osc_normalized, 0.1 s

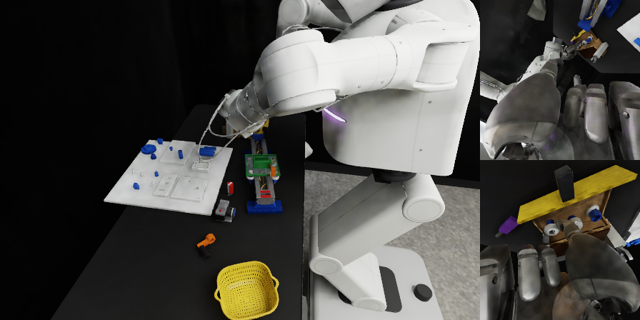R 399 -365 35, 10 -4 -99, -23 97 -6, 29, tips -46 -76 197, -44 -114 198, -24 -78 97, -5 -82 91, 16 -87 80. L 400 -44 263, -24 -67 -70, 94 -35 1, 41, tips -48 70 198, -47 119 198, -25 77 99, -5 79 94, 14 83 85. Camera 247 833 733, 15 -78 -61, -98 -19 0

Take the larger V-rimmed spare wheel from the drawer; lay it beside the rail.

[0.007, -0.005, 0.006, -0.002, -0.005, -0.003, 1.00, 0.000, 0.000, 0.000, 0.000, 0.000, 0.000, 0.000, 0.000, 0.000, 0.000, 0.000, 0.000, 0.000, 0.000, 0.000, 0.000, 0.000, 0.000, 0.000, 0.000, 0.000, 0.07, 0.000, 0.000, 0.000, 0.000, 0.000, 0.000, 0.000, 0.000, 0.000, 0.000, 0.000, 0.000, 0.000, 0.000, 0.000]
